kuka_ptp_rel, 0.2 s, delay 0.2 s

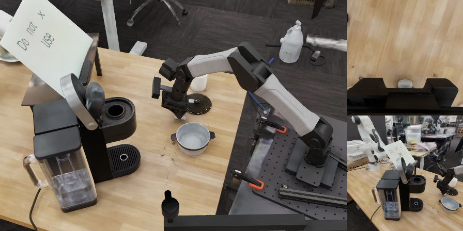R joints -7 153 119 -41 -10 -34, 516 -57 23, 27 14 -95, 48 -88 0, 31. Camera 79 785 1050, 33 -59 -74, -87 -48 0

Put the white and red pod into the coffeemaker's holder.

PTP_REL {A1 0.26, A2 -1.05, A3 0.55, A4 -2.40, A5 -0.66, A6 -3.78}
GRIP(26.4)
